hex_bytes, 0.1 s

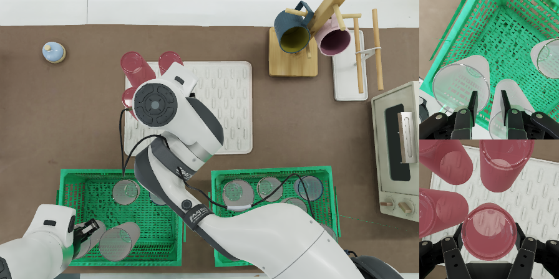R -99 751 186, -6 96 27, 98 0 19, 68. L -302 712 -161, -6 100 -3, 82 7 57, 32. Camera 879, 2 99 11, 100 -2 0

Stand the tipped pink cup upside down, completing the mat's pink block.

7FB7FD8007FE80C802AD4800800800800800800A42
